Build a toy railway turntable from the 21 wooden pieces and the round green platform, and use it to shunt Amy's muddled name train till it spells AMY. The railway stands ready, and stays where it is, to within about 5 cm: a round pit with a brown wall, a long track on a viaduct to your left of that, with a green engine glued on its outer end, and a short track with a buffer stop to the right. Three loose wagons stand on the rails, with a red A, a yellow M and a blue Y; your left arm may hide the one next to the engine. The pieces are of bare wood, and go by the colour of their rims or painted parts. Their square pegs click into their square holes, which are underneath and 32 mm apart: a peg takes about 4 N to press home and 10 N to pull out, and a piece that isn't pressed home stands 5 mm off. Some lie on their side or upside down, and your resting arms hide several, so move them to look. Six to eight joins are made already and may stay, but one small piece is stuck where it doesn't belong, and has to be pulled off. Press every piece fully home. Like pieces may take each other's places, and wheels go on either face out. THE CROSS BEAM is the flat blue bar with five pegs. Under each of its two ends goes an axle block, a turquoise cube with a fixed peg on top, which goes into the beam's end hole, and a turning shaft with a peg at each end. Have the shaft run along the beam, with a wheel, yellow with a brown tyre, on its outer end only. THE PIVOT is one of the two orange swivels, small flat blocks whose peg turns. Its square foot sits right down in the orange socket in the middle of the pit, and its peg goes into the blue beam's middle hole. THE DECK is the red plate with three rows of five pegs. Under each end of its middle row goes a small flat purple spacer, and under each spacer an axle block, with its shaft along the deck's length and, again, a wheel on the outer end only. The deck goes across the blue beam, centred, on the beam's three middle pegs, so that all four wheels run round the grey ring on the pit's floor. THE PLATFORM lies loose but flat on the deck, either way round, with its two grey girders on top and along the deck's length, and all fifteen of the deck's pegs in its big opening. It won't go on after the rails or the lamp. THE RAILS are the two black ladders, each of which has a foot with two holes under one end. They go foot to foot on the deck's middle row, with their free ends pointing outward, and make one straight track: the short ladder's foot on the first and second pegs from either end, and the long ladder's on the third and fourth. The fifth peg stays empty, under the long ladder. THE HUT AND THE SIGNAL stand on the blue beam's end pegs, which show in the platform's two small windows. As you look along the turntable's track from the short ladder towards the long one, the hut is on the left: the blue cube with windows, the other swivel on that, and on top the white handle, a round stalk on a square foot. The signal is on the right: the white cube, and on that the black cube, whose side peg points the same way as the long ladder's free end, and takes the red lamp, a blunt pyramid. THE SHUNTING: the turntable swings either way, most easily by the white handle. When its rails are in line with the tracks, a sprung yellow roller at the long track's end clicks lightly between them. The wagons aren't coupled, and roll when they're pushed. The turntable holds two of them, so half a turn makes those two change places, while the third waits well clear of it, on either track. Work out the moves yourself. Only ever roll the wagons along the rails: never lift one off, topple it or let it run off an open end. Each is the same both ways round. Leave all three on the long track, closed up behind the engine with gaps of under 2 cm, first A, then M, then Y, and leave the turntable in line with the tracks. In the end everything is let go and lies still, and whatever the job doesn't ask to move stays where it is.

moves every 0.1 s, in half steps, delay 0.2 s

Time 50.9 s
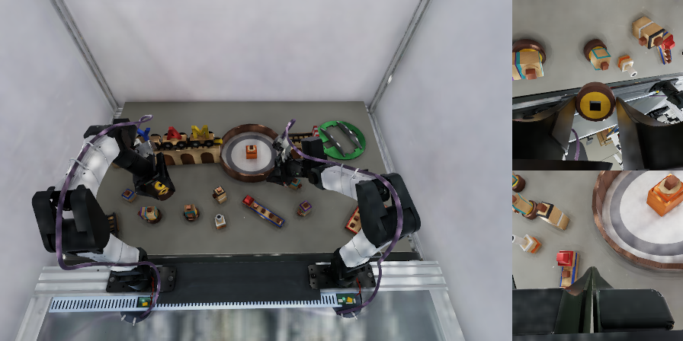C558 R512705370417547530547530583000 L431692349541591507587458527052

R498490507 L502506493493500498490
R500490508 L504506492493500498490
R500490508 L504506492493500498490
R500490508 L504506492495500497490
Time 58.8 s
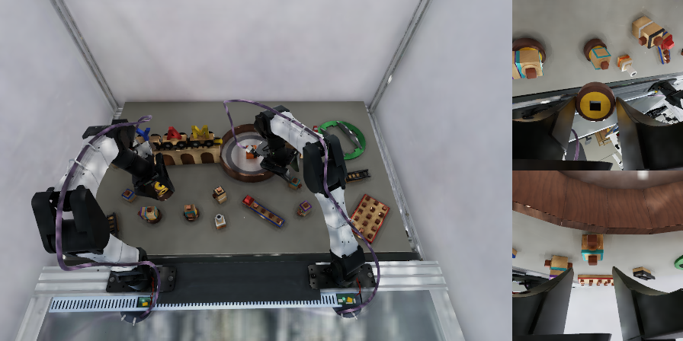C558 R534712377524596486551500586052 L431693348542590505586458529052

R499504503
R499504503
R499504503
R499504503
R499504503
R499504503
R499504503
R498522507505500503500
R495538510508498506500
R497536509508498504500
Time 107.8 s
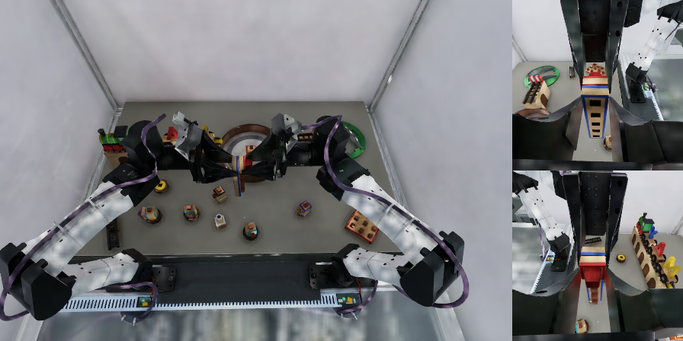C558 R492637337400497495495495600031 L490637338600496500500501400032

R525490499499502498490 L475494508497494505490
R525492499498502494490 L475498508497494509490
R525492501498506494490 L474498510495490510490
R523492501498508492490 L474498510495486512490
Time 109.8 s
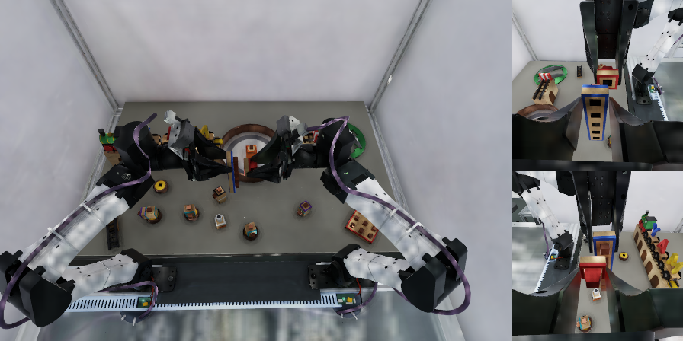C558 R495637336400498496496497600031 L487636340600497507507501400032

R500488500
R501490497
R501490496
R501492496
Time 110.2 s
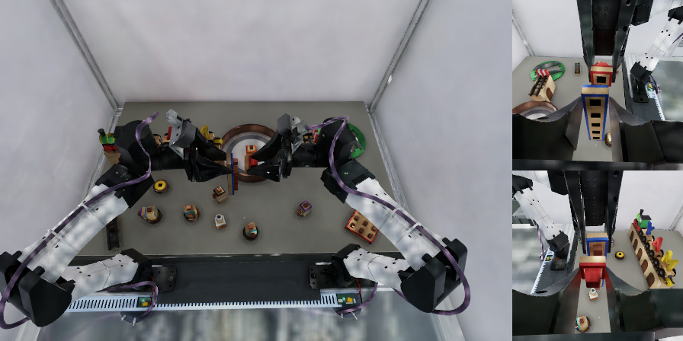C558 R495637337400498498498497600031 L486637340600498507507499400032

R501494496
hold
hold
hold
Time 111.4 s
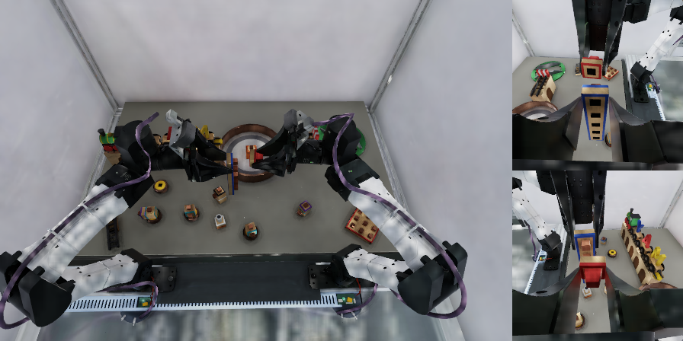C558 R499638345400501508508499600031 L486637340600498507507500400032

R515708615454548418490
R529708585461540409490
R544706553469526399490
R549714524470514390490
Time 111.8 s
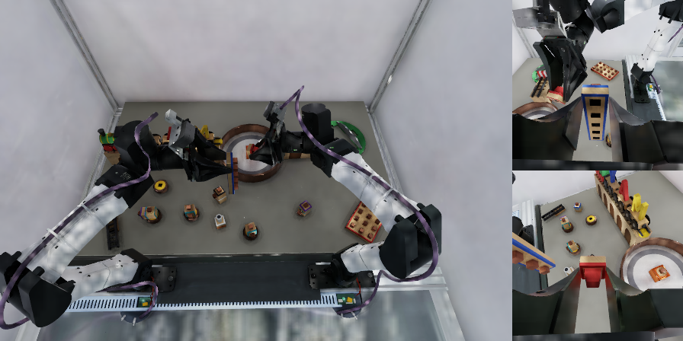C558 R498663366410536526533514593031 L486636340600497507507501400032

R566714498471498381490
R582706481474486374490
R598686465474474374490
R607668459474466376490
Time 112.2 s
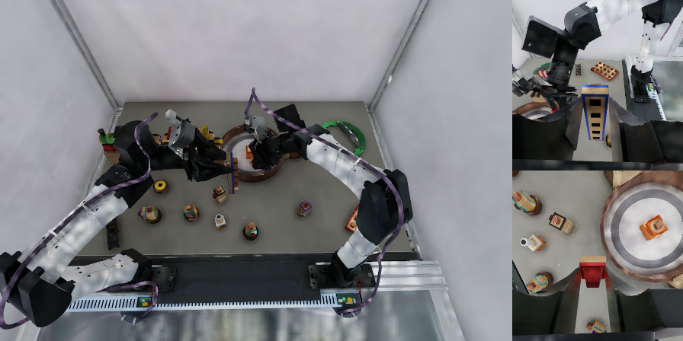C558 R502691371440577522541506591031 L486636340600497507507501400032

R593642456474466397490
R577620459475468418490
R556574466481478445490
R540536475487486466490
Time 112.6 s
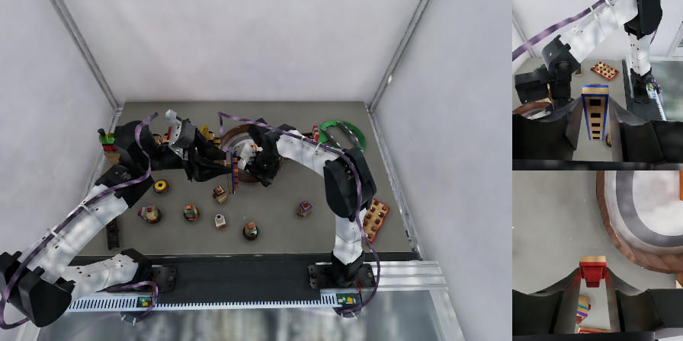C558 R512715368483598506528499596031 L486637340600497507507501400032

R529510478492492480490
R519500481494494487490
R517502480492496488490
R516504478492498488490
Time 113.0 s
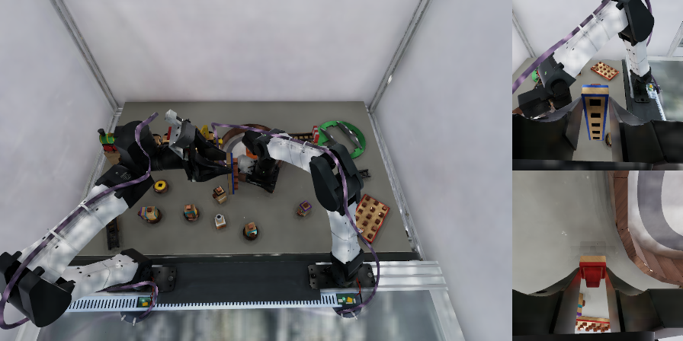C558 R514719368492600503523499597031 L486637340600497507507501400032

R514504479493498490490
R511506482494498494490
R507506489494500495490
R505506494
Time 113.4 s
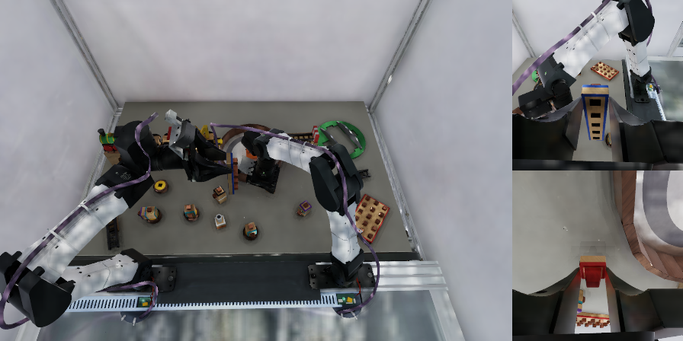C558 R515718366495600501521500598031 L486637340600497507507500400032

R503506497
R502506499
hold
hold
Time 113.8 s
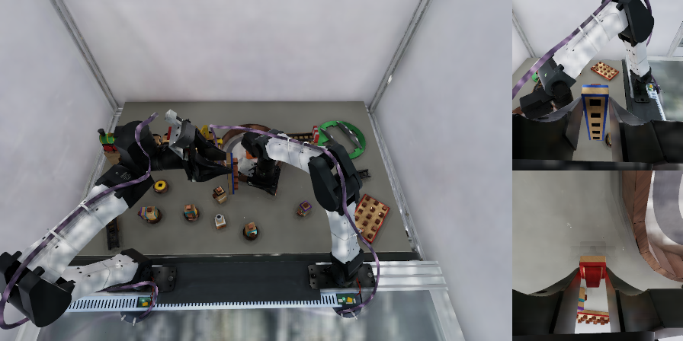C558 R516719365497600499521501598031 L486637340600497507507500400032

hold
R495510506503500503490
R495516510506500505490
R493522511506500505490
R494524508505500503490
R501528502
R503530497
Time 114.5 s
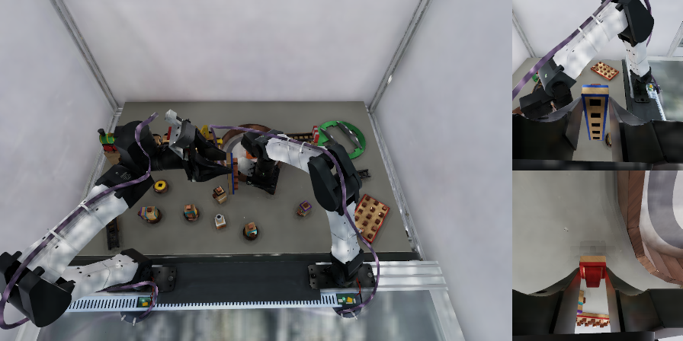C558 R515720367495600502521499598031 L486637340600497507507500400032

R506530494497500499490
R506526494
R506520494
R508514491
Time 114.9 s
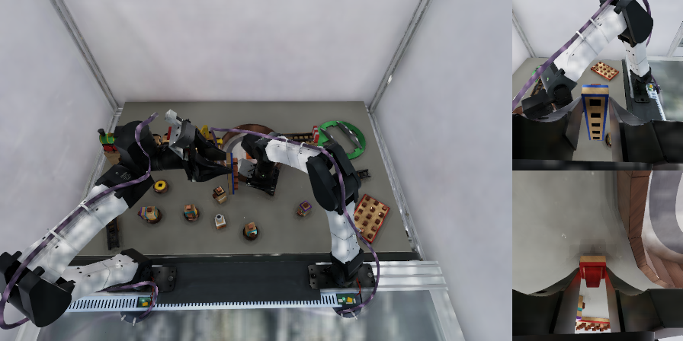C558 R515723367495600502521499598031 L486637340600497507507500400032

R508512491497500499515
R506508494497500499515
R505508496499500498514
R505508496
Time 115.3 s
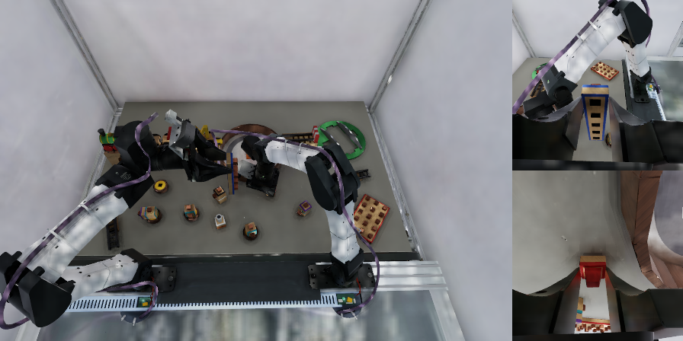C558 R515723366495600501521500598043 L486637340600497507507500400032

R505508496
R505508496
R505506496
R501504497
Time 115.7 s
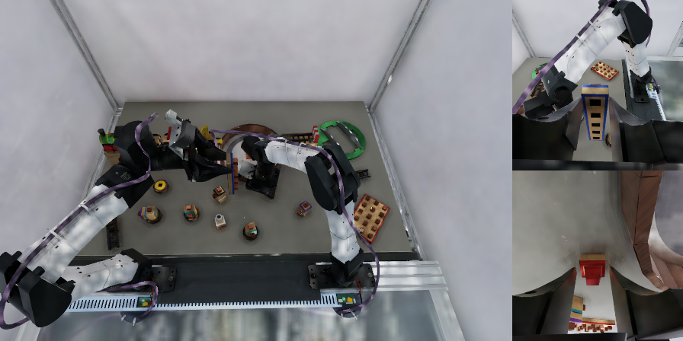C558 R516724366496600501521500598044 L486637340600497507507500400032

hold
hold
hold
hold
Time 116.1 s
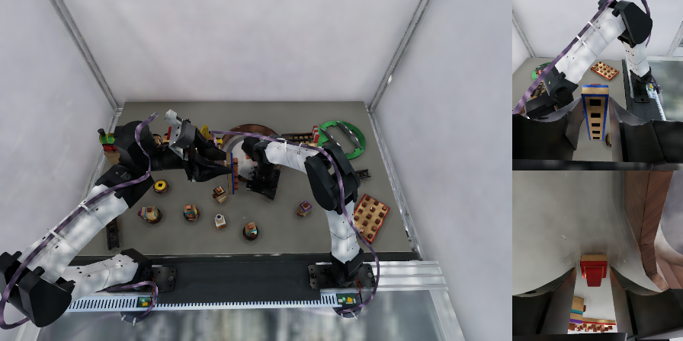C558 R516724366496600501521500598044 L486637340600497507507500400032

hold
R506480492497500499500
R511462488495500497500
R510444486493500498500
R507428489494502500500
R494404494495514510500
R486386494495524516500
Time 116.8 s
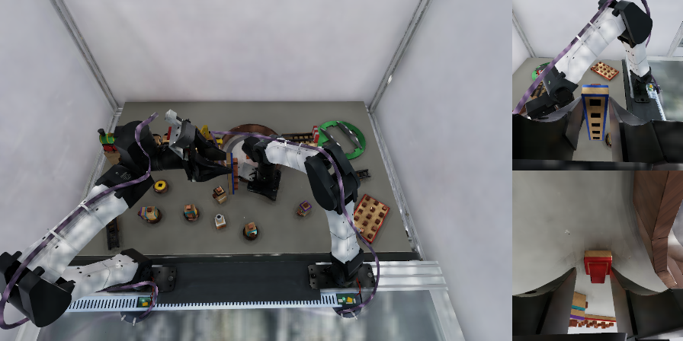C558 R518723363499600497521503598044 L486637340600497507507500400032

R472352498488554537500 L499492511501494497490
R457322503481578554500 L498482521502488493490
R457298517475594568516 L502454566500460473490
R460288521471598576516 L505428611498434453490
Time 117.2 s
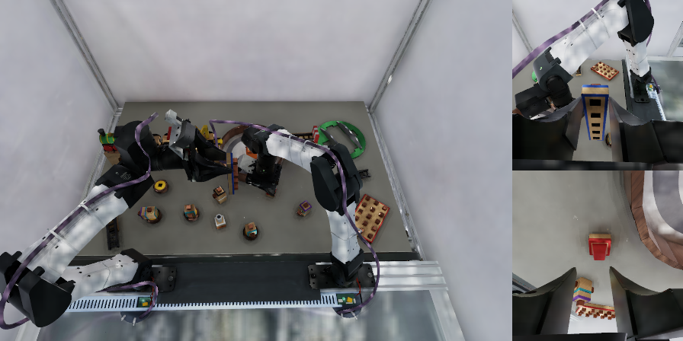C558 R515709365490599495535508593044 L486637340600497507507501400032

R466284513466594580525 L494436623490420434490
R471282507460590581515 L482446619488418420490
R474274498455586585521 L468462598485426412490
R479266492451584586512 L458450582489434409490
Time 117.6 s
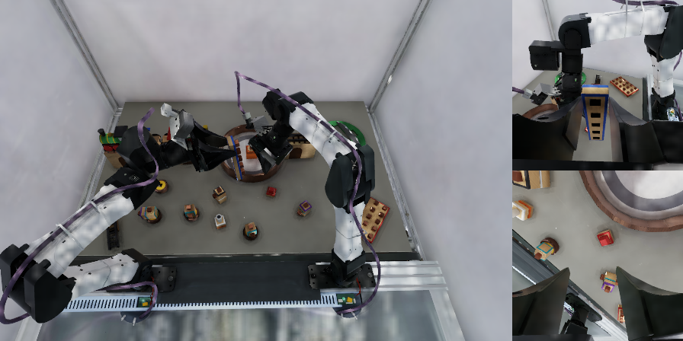C558 R512684373457590499568533566073 L487635355591481537536492407032

R487268471443576587508 L469446562493450425490
R491266457441570585500 L482450543497466442490
R490290442443556574500 L490456522501482464490
R491312438451544565500 L496468508504492478490
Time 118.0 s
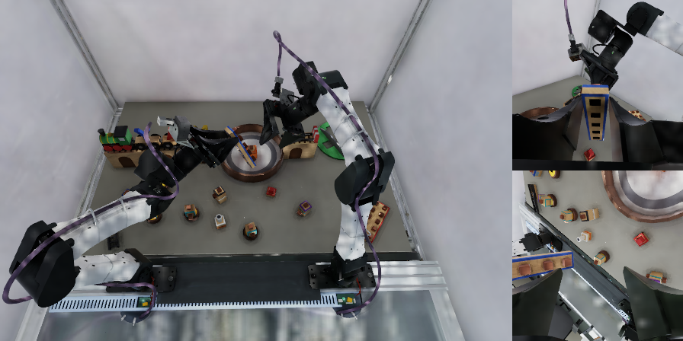C558 R512658375430571507570567525083 L485637366570463561554471421032

R483368453474524546500 L496474499504498486490
R477418472494510529500 L499478496503500491490
R469458487503502518500 L501484496503500491490
R465480494504498513500 L501484496502500493490
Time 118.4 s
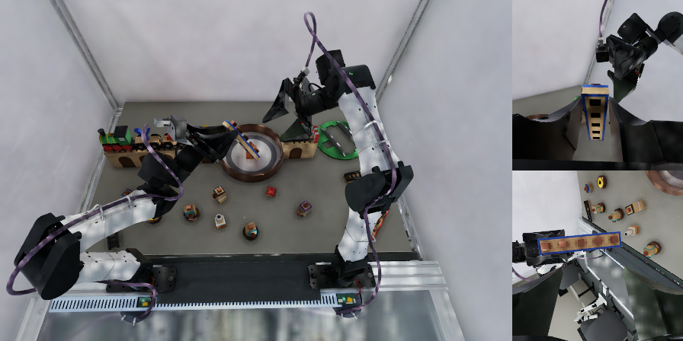C558 R511640370419557511557582499083 L484635367565459564555468423032

R461486489504496511500 L501484496502500493490
R464484486505496511500 L503486495502502493490
R477478486507498510500 L501486496502502493490
R488468487509498510500 L501488497503500495490
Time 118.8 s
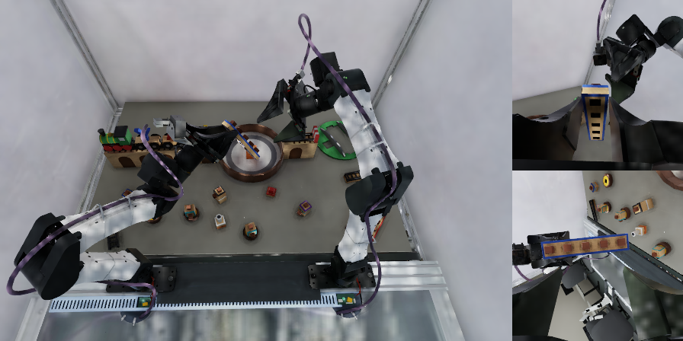C558 R506644370418556508556583496083 L485635367565458564555468423032

R495460491513500508500 L500492500
R497458490513500508500 L500496500
R499458490513500508500
R498460488513500508500
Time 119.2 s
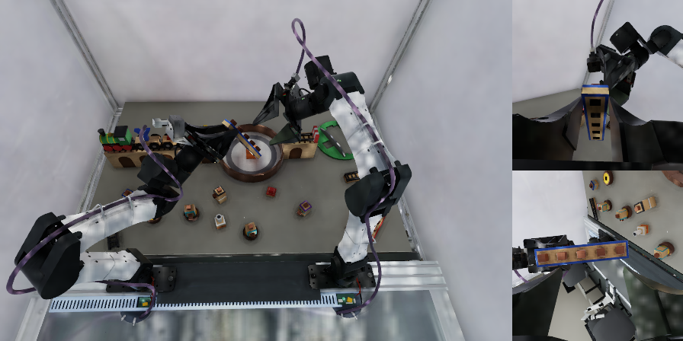C558 R505645370418556507556583495083 L485633366564456563554467423032

R498462488511498509500
R497472490508498506500
R497488497
R494500502
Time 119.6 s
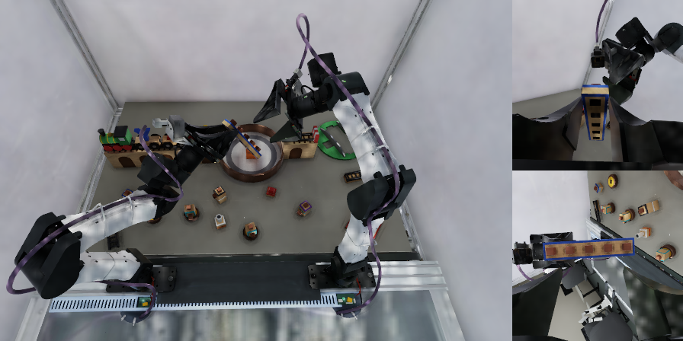C558 R505640369416553512554584500083 L485633366564456563554467423032

R497500503
R497500503
R497500503
R497504503
R499508503
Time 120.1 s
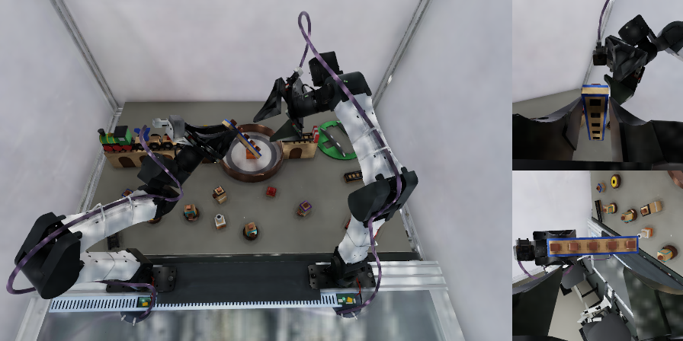C558 R505639368416552511553585501083 L485633366564456563554467423032

R499508503
R500506500
hold
hold
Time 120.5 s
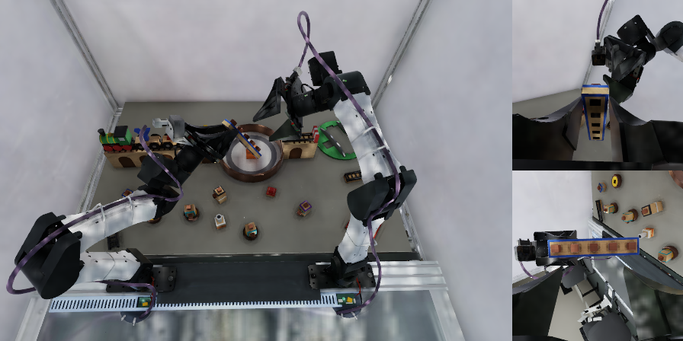C558 R505639369416552511553585500083 L485633366564456563554467423032

hold
R488506510503500501500
R478510517505500503500
R470514524506500505500
R473518527506500505500
R476524524
R481526519500502500500
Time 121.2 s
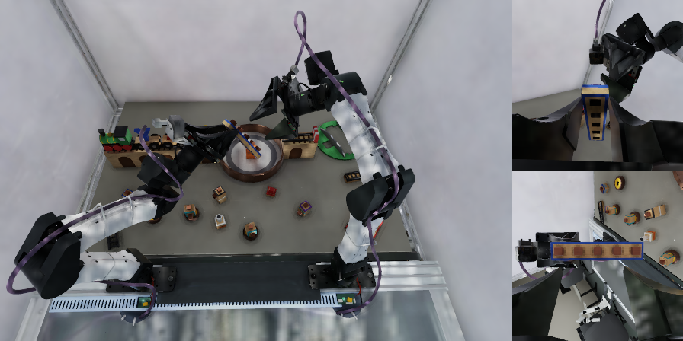C558 R501639370414550511551586504083 L485633366564456563554467423032

R483524512497502499500
R483524507
R486526509495502497500
R488530508494502495500
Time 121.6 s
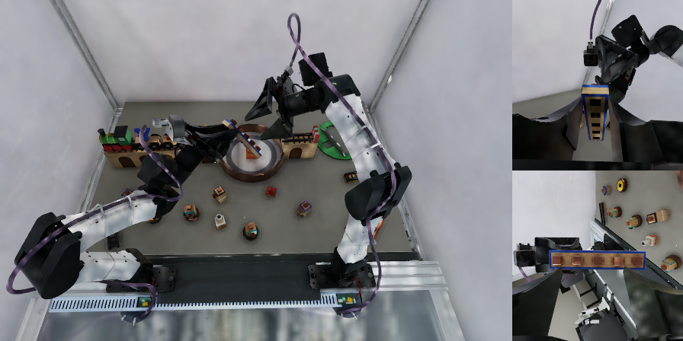C558 R498641371414549510550587504083 L485633366564456563554467423032

R492524509496502495500
R495522510498504494500
R499520511499504496500
R501518510499504496500
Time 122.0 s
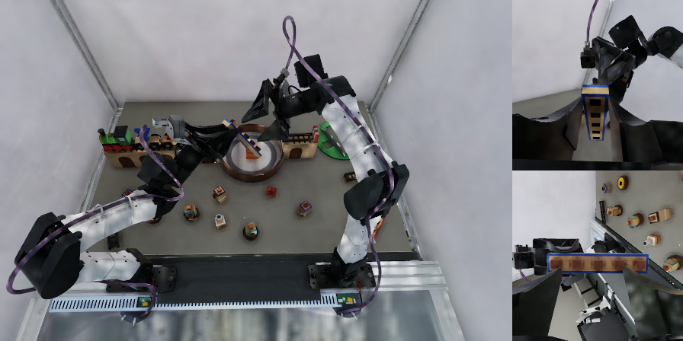C558 R497642371414550508550587503083 L485633366564456563554467423032

R501518510499504496500
R503516510499504496500
R503516510499504496500
R502512508
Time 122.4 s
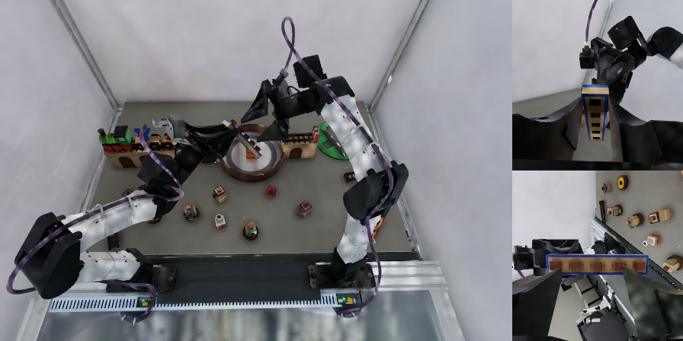C558 R496643371414550508550587503083 L485633366564456563554467423032

R502508508
R502504506
R501500504
hold
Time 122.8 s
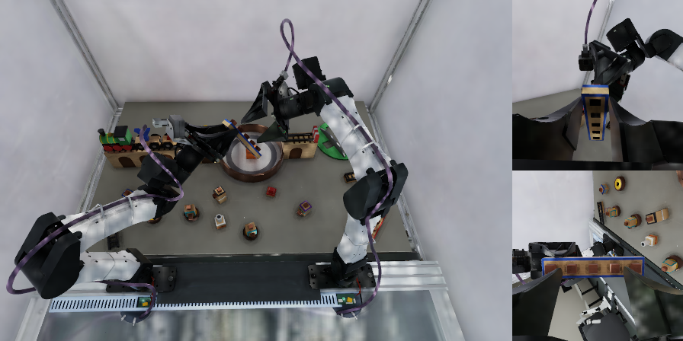C558 R497645371414551509551586502083 L485633366564456563554467423032

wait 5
R497498499
R496500499
R491502497
R486504494502500499500
R484506488
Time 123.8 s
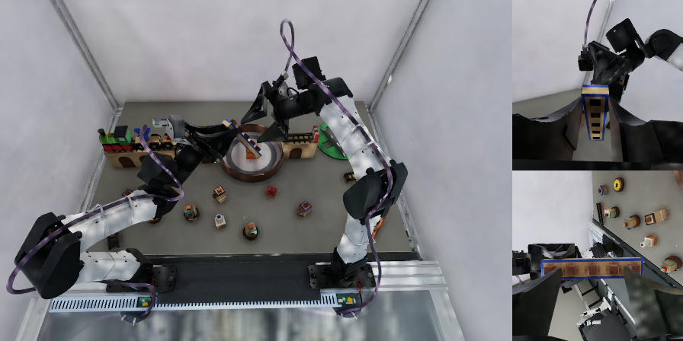C558 R497645372415551509552586501083 L485633366564456563554467423032

R483508480
R487504479
R494496481
R495490478 L499494498
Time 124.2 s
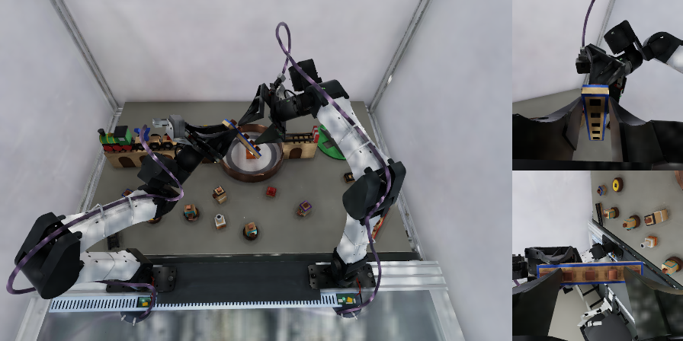C558 R495648372415552509552585499083 L485634367564457564555467423032

R495488476 L499492498
R495488476 L499492498
R495490476 L499494498
R495490478 L499494498
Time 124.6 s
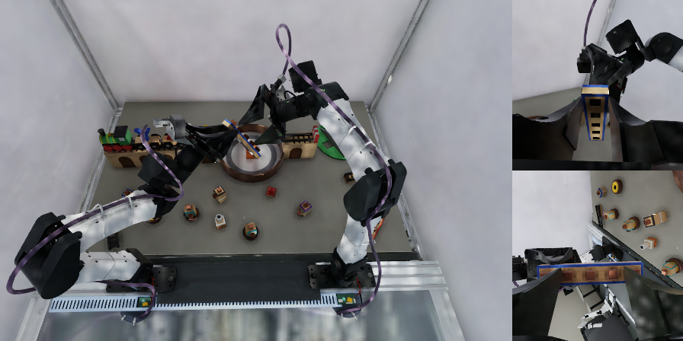C558 R495648372415552511552585500083 L485634367564457564555467423032

R493490479501494502500 L499494498
R492494481498494501500
R493498483496494501500
R493500485494494502500
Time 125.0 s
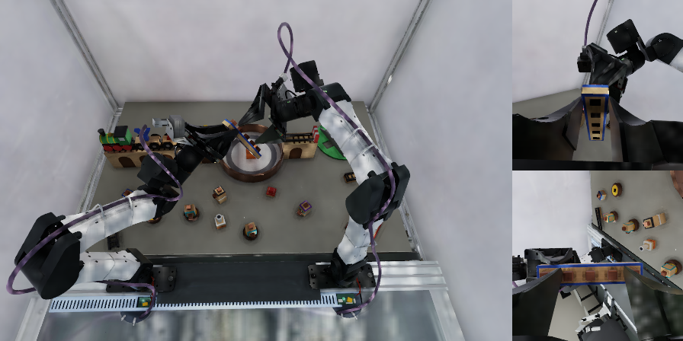C558 R495646372415552513552585502083 L485633366564456563554468422032

R493500485494494502500
R493500485494494502500
R493500485496494501500
R493500485496494501500
R493500485496494501500
R493500485496494501500
R493500485496494501500
R493500485496494501500
R493500485496494501500
R491500484496494501500
R488502483496494501500
R485504479496494501500
R484506476496494501500
R484508476496494499500 L501504504
R491508484496496499500 L501502504
R499508496 L501504504
R499508496 L501506504
